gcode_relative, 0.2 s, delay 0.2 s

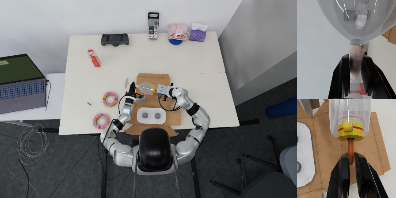R 357 -59 159, 37 57 -73, 93 -28 26, 7. L 416 101 146, 97 -24 -1, -2 -4 -100, 14. Camera 34 27 1016, 31 -1 -95, -4 -100 0

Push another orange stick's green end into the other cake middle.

T1 G91 G1 X-1.7 Y-6.3 Z0.1 A0.0 B0.0 C0.0 S0.0
T2 G91 G1 X0.1 Y0.5 Z-0.3 A0.0 B0.0 C0.0 S0.0
